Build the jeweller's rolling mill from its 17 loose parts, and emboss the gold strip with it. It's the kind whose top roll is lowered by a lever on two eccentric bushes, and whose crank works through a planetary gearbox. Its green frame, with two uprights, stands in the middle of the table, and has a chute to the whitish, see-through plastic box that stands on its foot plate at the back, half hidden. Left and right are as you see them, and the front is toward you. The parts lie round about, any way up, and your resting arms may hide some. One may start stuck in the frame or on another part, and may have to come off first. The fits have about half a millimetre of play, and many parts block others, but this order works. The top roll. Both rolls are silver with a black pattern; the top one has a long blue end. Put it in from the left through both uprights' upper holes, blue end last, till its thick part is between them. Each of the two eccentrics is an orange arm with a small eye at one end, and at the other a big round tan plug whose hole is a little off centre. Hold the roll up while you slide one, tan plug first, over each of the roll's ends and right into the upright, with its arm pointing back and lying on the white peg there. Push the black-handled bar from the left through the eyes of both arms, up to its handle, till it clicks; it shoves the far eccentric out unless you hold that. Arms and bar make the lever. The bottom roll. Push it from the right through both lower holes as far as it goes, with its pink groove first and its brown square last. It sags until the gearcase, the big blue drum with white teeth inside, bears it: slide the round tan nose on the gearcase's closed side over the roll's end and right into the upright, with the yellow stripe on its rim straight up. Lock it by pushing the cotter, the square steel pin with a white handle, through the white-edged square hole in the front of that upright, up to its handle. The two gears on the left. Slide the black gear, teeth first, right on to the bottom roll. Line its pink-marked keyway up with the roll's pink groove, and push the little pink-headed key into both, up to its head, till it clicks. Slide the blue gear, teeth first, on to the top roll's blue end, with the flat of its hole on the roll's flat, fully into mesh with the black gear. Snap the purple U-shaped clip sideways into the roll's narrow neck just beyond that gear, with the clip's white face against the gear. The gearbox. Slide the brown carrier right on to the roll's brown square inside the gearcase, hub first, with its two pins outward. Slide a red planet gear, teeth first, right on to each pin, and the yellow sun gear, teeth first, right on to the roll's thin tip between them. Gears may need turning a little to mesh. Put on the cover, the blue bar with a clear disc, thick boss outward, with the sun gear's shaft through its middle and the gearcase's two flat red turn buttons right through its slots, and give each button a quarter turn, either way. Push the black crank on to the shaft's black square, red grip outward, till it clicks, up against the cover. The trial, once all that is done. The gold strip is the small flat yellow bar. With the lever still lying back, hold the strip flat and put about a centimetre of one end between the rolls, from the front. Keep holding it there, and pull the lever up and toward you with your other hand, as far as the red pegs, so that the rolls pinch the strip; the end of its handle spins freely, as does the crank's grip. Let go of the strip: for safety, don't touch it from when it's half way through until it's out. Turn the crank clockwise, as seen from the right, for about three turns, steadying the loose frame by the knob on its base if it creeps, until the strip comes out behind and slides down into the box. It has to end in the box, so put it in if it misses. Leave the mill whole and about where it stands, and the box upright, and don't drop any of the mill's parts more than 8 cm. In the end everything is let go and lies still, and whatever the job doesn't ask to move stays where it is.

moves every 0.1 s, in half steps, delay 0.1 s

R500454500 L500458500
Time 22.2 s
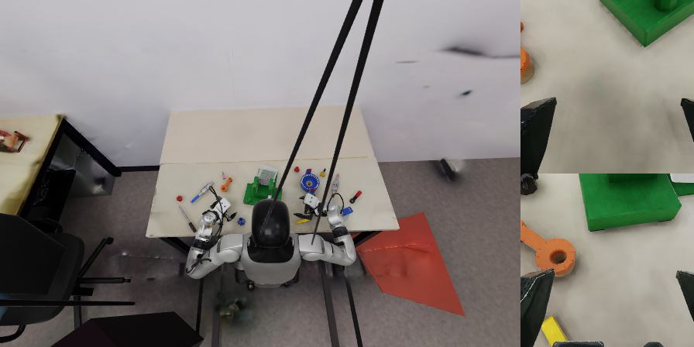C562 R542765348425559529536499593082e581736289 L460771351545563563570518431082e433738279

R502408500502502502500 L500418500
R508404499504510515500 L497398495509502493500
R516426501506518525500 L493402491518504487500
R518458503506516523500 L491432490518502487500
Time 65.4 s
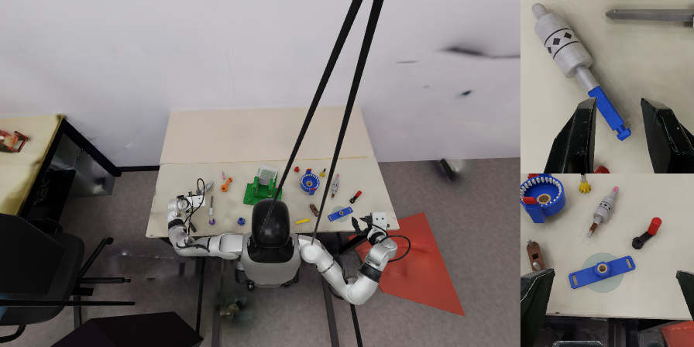C562 R601730322494558582600502507082e575715255 L416770360523584549520546413028e425721297

L481494515492458476500
L486494512494472485500
L490496510494472485500
L490496512493468483500
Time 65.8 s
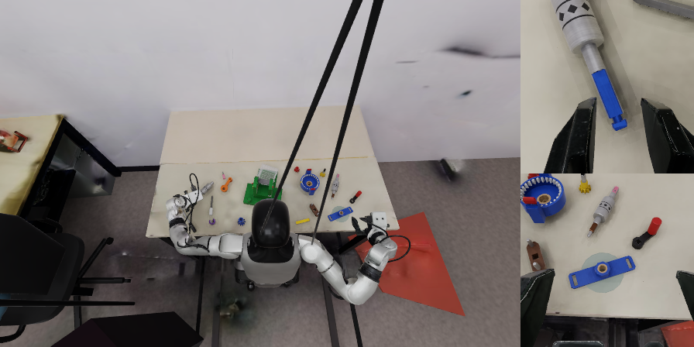C562 R601730322494558582600502507082e575715255 L414770361521584549539539417028e425722299

L491496515492462476500
L493494515490462474500
L492496513488460474500
L494498513488460474500
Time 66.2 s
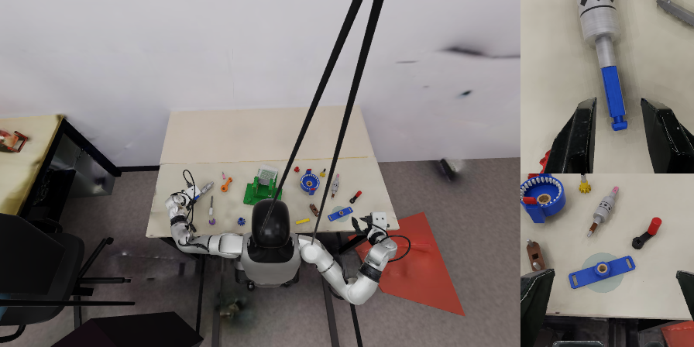C562 R601730322494558582600502507082e575715255 L413770363522585549563526427028e426723301

L497498508493474483500
L497496504497488491500
L499494504
L501492506
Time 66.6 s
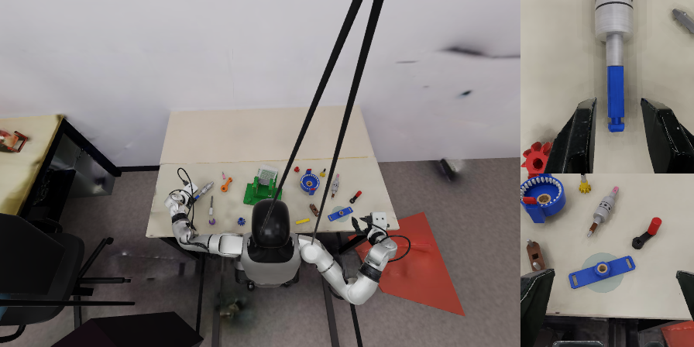C562 R601730322494558582600502507082e575715255 L413771363522585547573518434028e426724303

L501492506
L501490508
L503490509
L503490509
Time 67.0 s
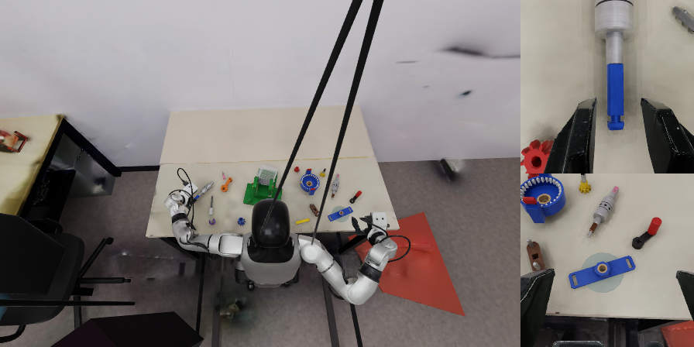C562 R601730322494558582600502507082e575715255 L413771363522585547573518434028e426724303

L503492507
L503492507
L503492507
L501490506
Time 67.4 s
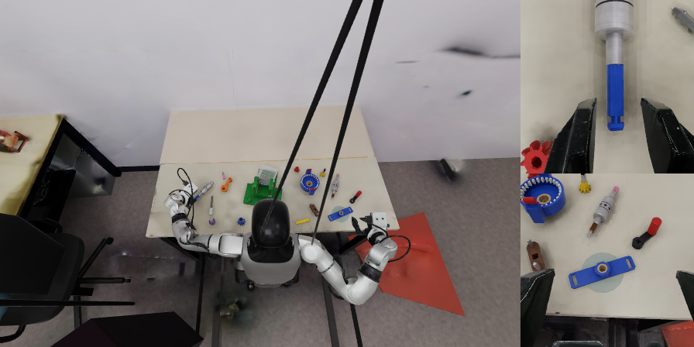C562 R601730322494558582600502507082e575715255 L413771363522585547573518434028e426724304

L501490506
L501492506
L501490506
L501490506
L501492506
L501490508
L501490508
L501492506
L501492506
L501490506
L501492506
L501492506
L501492506
L506504515501500496500
L509514520499498494500
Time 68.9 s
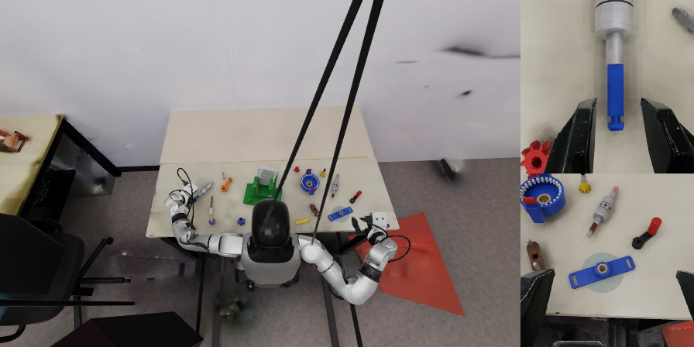C562 R601730322494558582600502507082e575715255 L413772364523585548573517434028e427724305

L506520521497498495500
L501516508
L501510508496500499500
L503508509498502498500
